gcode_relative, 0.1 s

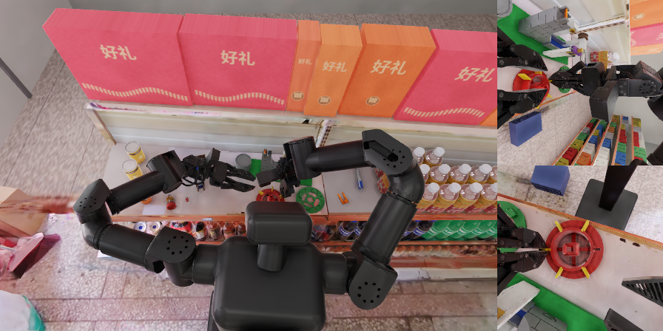R 360 -69 33, 0 0 -100, 92 40 0, 4. L 358 65 110, -2 -93 -37, -100 2 -1, 32. Camera -167 46 1088, 53 3 -85, 8 -100 1

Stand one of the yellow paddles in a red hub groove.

T1 G91 G1 X0.2 Y0.3 Z-0.7 A0.0 B0.0 C0.0 S0.0
T2 G91 G1 X0.0 Y0.0 Z0.0 A0.0 B0.0 C0.0 S32.1
